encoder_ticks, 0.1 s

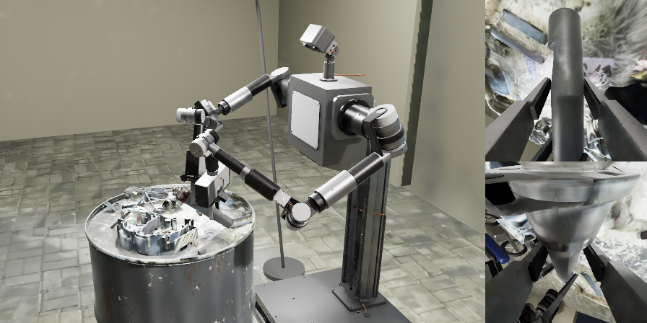R joints -23 101 38 -62 50 85 84, 560 125 102, 21 40 -89, -41 -79 -46, 37. L joints 26 84 -49 -72 120 -114 -3, 506 176 71, -9 -21 -97, 71 67 -21, 36. Camera 953 1677 824, -32 -88 -34, -94 34 0
1789,3196,2475,1337,2617,3015,3009,37,2338,3002,1495,1224,3414,752,2014,36

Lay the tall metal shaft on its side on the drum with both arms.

1768,3196,2499,1362,2644,3003,3003,0,2320,3015,1509,1278,3399,717,2027,0
